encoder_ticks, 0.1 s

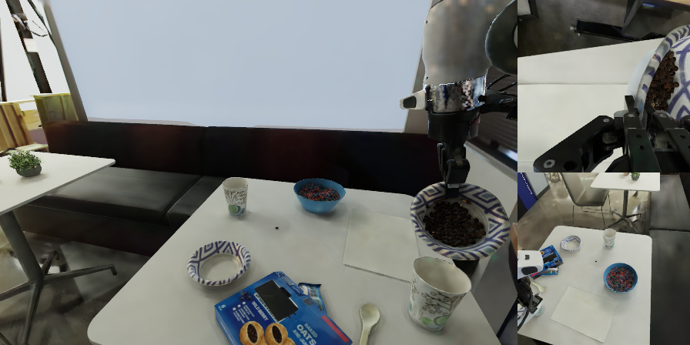R joints -6 -22 -4 -167 -10 134 -13, 273 -67 227, -21 -8 -97, -19 98 -4, 9. Camera 328 522 471, 54 -74 -40, -82 -57 -2
1976,1800,2004,150,1930,3572,1895,9

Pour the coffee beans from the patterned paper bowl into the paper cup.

1983,1795,2054,147,1908,3567,1980,8
